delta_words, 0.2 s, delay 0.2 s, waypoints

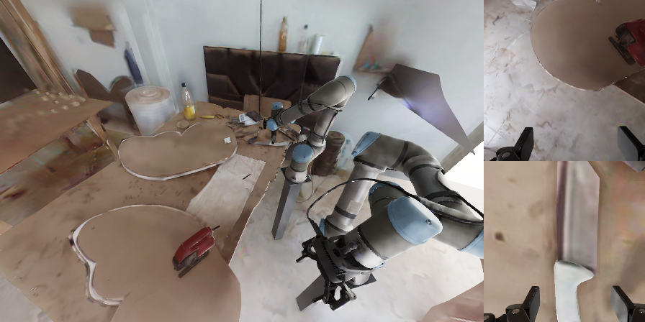R 258 955 1220, 0 100 0, 7 0 100, 76. L 174 575 134, -48 87 -11, -23 0 97, 88. Camera 1005, 0 70 72, 100 0 0

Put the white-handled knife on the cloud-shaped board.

R left 1 down 23 away 3 tipaway 0 close 1 L right 0
